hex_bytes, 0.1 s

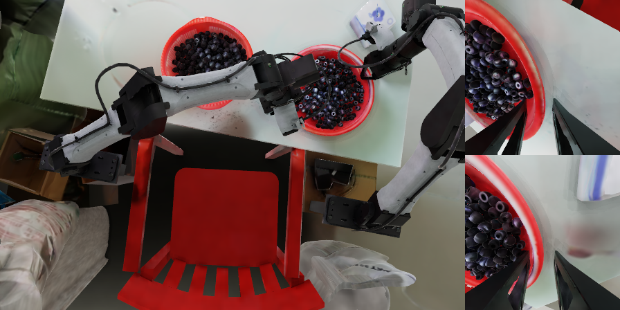R 403 816 323, -14 99 -5, 90 15 40, 39. L 165 814 235, 36 93 3, -88 34 -34, 39. Camera 846, 2 99 11, 100 -2 0

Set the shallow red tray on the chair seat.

7FE7FE7FB8008008009CB8037FA7F68008008009D4
